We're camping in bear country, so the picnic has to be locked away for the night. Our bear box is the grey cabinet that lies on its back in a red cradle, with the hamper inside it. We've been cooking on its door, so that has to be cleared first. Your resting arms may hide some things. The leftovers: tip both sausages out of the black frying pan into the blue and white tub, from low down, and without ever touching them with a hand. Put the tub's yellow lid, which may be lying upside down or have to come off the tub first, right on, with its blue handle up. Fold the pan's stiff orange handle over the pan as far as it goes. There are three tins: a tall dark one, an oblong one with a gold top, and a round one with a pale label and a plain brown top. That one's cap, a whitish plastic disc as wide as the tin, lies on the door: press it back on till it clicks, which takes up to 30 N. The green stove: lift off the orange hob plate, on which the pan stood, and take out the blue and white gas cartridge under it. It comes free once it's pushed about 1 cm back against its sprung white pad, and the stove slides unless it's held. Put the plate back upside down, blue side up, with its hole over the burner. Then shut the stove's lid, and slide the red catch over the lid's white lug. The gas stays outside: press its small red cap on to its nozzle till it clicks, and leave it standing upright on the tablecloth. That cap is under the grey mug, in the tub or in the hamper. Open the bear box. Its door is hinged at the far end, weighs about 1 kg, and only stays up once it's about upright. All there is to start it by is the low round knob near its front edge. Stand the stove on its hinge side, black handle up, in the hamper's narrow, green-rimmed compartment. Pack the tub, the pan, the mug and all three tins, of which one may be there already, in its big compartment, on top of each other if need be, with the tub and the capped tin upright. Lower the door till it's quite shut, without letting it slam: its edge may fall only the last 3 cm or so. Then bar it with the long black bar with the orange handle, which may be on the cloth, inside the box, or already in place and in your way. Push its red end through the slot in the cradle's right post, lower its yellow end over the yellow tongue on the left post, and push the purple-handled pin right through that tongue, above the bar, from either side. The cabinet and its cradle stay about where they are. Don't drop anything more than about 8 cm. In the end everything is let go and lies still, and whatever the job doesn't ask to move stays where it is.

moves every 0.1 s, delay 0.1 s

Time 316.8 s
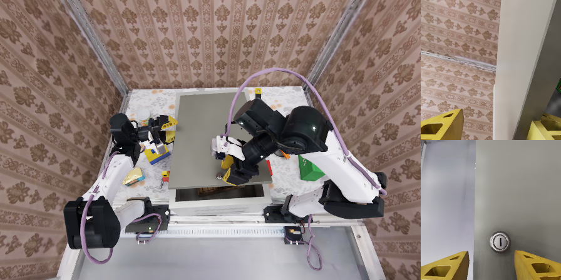C561 R504626289438576478494524597036 L466642340598501521506596471045

R489516504496499494500 L500494500504498500500
R498507503500499499500 L500494500504499500500
R509494501504499506500 L500494500504499500500
R522485506508504510506 L500494500504499500500
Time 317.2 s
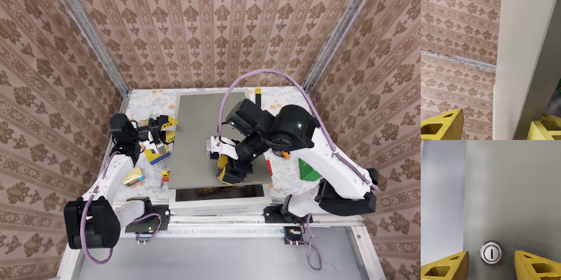C561 R502630291442578476494525597036 L466642340598501521506596471045

R530477512511509514506 L500494500504499500500
R530476520512514513513 L500494500504499500500
R526481526512517511510 L500495500504499500500
R522489532511518508514 L500495500504499500500
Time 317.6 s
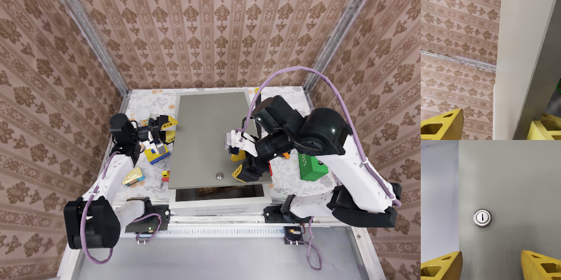C561 R512625295433573489503517598049 L466642340598501521506596471045

R522494535510520506509 L500495500503499500500
R525494534510520506512 L500496500
R529492531510520506508 L500497500
R533493528510519506530 L500498500
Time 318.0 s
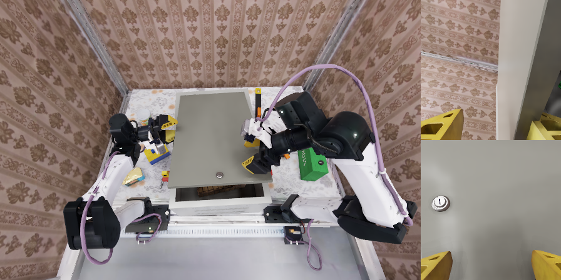C561 R521624305430571509523511597065 L466641340598500522506596473045

R535494526510518506526
R524495518508512505513
R522494515508510505500
R524495516508510506500
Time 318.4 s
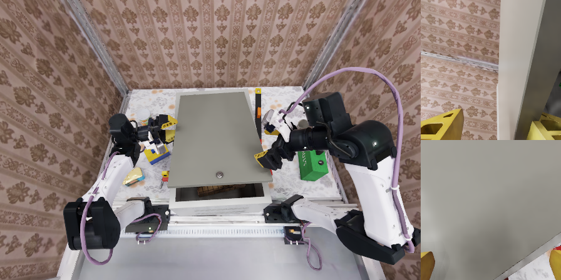C561 R533624313434569529544506589093 L466641340598500522506596474045

R521495514507509506500
R522494513508509506500
R523493512509509506500
R521495512508508505500
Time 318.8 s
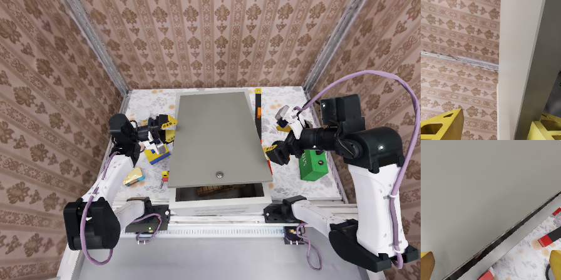C561 R543625319438566542558504581093 L466641340598500522506596474045

R518495509507507505500
R514494508507505505500
R514495508506506504500
R511495506506505504500
